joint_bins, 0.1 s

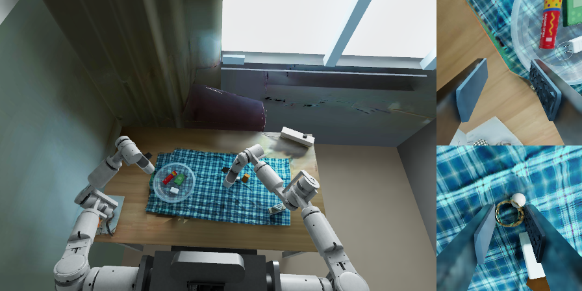R joints -22 102 27 -25 58 74 -32, 520 -69 17, 8 16 -98, 91 -41 1, 29. L joints -138 -73 135 -89 -45 107 -7, 512 354 133, 8 -6 -99, -63 -77 -1, 41. Camera 22 -21 1288, 49 1 -87, 4 -100 1

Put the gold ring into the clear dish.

130 126 128 122 129 133 131 0 128 128 128 128 128 128 128 112
